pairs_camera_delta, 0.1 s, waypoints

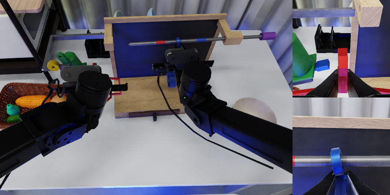R 98 -154 610, -8 -84 54, 100 -6 6, 11. L -138 -64 552, -8 -58 81, 100 -4 7, 10. Camera 699, 3 -55 -84

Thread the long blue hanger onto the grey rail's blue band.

R: position x=+13 y=+0 z=+3 rotation rx=-1.2 ry=+1.1 rz=+1.2 grip=-11 | L: position x=+23 y=-16 z=+6 rotation rx=+1.1 ry=-0.3 rz=-0.8 grip=-10
